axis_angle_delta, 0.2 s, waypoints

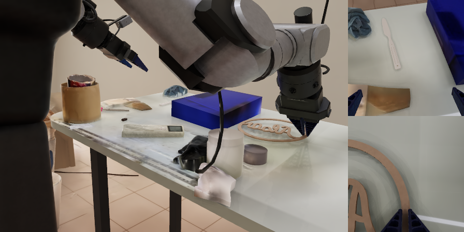R 582 -299 21, 61 11 -79, 17 -98 0, 9. L 443 214 149, 81 -12 -57, -15 -99 0, 103. Camera -214 -641 283, 67 69 -27, 72 -69 1

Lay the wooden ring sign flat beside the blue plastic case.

right position: 0.0 0.1 -1.1; rotation: -0.09 0.52 0.85 0.2; gripper: 0.0
